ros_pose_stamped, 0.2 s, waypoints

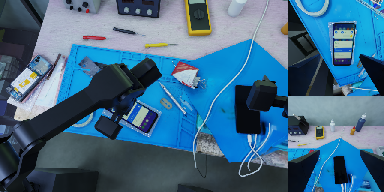R 352 -310 289, 78 1 -63, 1 -100 -1, 86. L 278 52 104, 1 0 -100, 92 -38 1, 85. Camera 121 -26 848, 27 4 -96, 15 -99 0
right_pose: {position: {x: 0.3524, y: -0.3098, z: 0.2894}, orientation: {x: -0.902, y: -0.001, z: -0.433, w: 0.006}}
right_gripper: {position: 0.0860}
left_pose: {position: {x: 0.2776, y: 0.0523, z: 0.1041}, orientation: {x: 0.831, y: 0.556, z: 0.002, w: 0.005}}
left_gripper: {position: 0.0854}

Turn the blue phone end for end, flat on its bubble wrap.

right_pose: {position: {x: 0.3524, y: -0.3098, z: 0.2895}, orientation: {x: -0.901, y: -0.001, z: -0.433, w: 0.006}}
left_pose: {position: {x: 0.2768, y: 0.0529, z: 0.1071}, orientation: {x: 0.830, y: 0.557, z: 0.002, w: 0.004}}
left_gripper: {position: 0.0858}
